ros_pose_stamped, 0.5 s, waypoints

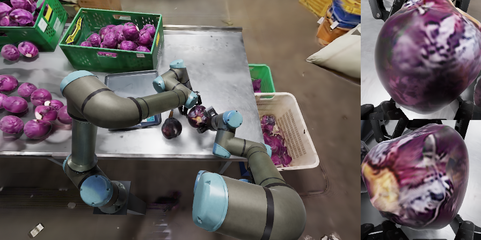R 374 -166 83, 37 26 -89, 58 -82 1, 74. L 449 -102 74, -43 -30 -85, -58 82 0, 75. Camera -118 -44 1032, 48 1 -87, 3 -100 0
right_pose: {position: {x: 0.3742, y: -0.1664, z: 0.0826}, orientation: {x: -0.927, y: -0.296, z: -0.222, w: 0.068}}
right_gripper: {position: 0.0740}
left_pose: {position: {x: 0.4488, y: -0.1017, z: 0.0736}, orientation: {x: 0.291, y: -0.917, z: 0.083, w: 0.261}}
left_gripper: {position: 0.0745}

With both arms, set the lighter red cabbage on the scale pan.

right_pose: {position: {x: 0.3925, y: -0.1448, z: 0.1002}, orientation: {x: -0.915, y: -0.330, z: -0.217, w: 0.079}}
right_gripper: {position: 0.0738}
left_pose: {position: {x: 0.4628, y: -0.0775, z: 0.0918}, orientation: {x: 0.327, y: -0.903, z: 0.095, w: 0.261}}
left_gripper: {position: 0.0742}
